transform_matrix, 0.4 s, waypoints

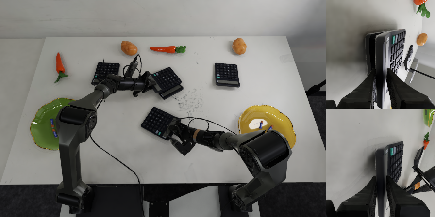R 268 -53 32, 41 69 -60, 31 51 80, 15. L 493 39 43, 34 -72 -61, 37 -49 79, 16. Camera 5 -5 857, 41 -1 -91, -1 -100 0
right matrix: -0.857 0.310 0.413 0.268 0.516 0.509 0.689 -0.053 0.003 0.803 -0.596 0.032; gripper: 0.015
left matrix: 0.867 0.369 0.335 0.493 0.488 -0.494 -0.720 0.039 -0.100 0.787 -0.608 0.043; gripper: 0.016

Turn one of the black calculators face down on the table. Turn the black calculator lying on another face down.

right matrix: -0.709 0.503 0.495 0.256 0.643 0.173 0.746 -0.052 0.289 0.847 -0.446 0.113; gripper: 0.000
left matrix: 0.864 0.368 0.345 0.494 0.497 -0.503 -0.707 0.041 -0.086 0.782 -0.617 0.042; gripper: 0.000
